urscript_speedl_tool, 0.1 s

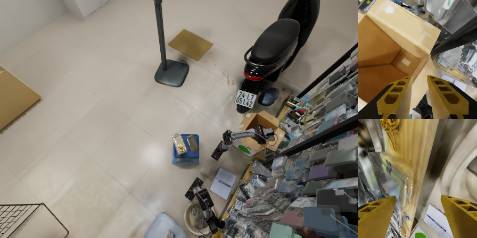R 352 1799 -179, 61 76 -20, -70 65 30, 84. L 737 1495 478, 48 88 -5, -9 -1 -100, 28. Camera 1801, 0 91 42, 100 0 0

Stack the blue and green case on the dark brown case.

speedl(in_tool([-0.001, 0.026, 0.027, 0.00, -0.03, 0.01]), a=5) # right
rq_move(30) # right
speedl(in_tool([0.000, 0.000, 0.000, 0.00, 0.00, 0.00]), a=5) # left
rq_move(179) # left
